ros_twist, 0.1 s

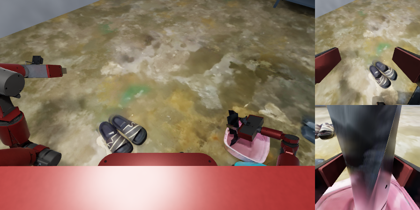R 533 -467 207, 59 62 -52, 73 -69 0, 71. L 564 441 608, 74 4 -68, 3 -100 -3, 92. Base. Camera 95 1 1048, 56 0 -83, 0 -100 0

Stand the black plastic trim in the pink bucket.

right_twist: {linear: {x: 0.013, y: 0.006, z: -0.004}, angular: {x: 0.00, y: 0.00, z: 0.00}}
right_gripper: {position: 0.030}
left_twist: {linear: {x: 0.000, y: 0.000, z: 0.000}, angular: {x: 0.00, y: 0.00, z: 0.00}}
left_gripper: {position: 0.092}
cmd_vel: {linear: {x: 0.000, y: 0.000}, angular: {z: 0.00}}
